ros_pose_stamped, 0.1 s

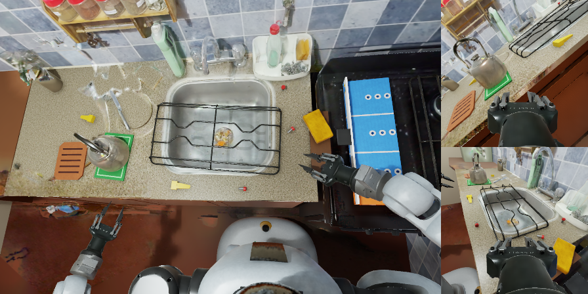R 340 -116 507, 43 68 -59, 87 -48 8, 33. L 186 543 425, 89 -9 -45, -35 -77 -53, 47. Camera 148 7 1363, 26 16 -95, 3 -99 -16
right_pose: {position: {x: 0.3396, y: -0.1155, z: 0.5070}, orientation: {x: -0.759, y: -0.469, z: -0.404, w: 0.200}}
right_gripper: {position: 0.0331}
left_pose: {position: {x: 0.1861, y: 0.5433, z: 0.4253}, orientation: {x: -0.792, y: 0.309, z: -0.508, w: 0.138}}
left_gripper: {position: 0.0467}

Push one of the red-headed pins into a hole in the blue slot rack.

right_pose: {position: {x: 0.3232, y: -0.0856, z: 0.4948}, orientation: {x: -0.743, y: -0.518, z: -0.368, w: 0.210}}
right_gripper: {position: 0.0290}
left_pose: {position: {x: 0.2065, y: 0.5249, z: 0.4529}, orientation: {x: -0.792, y: 0.325, z: -0.508, w: 0.095}}
left_gripper: {position: 0.0570}
